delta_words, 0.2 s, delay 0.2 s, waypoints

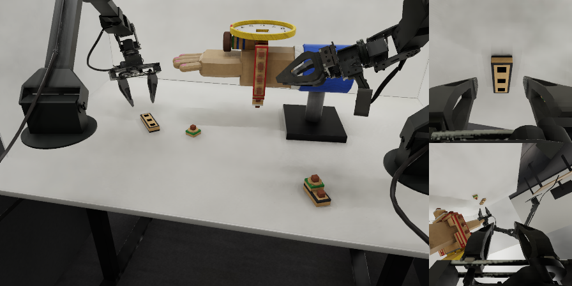R 146 236 639, -88 43 20, -39 -44 -81, 47. L -217 415 941, 22 86 -45, 90 -1 44, 55. Camera 476, 0 52 86, 100 0 0

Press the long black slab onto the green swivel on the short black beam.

R left 4 down 6 near 2 tipnear 2 tipleft 1 open 1 L right 0 tipaway 0 open 1
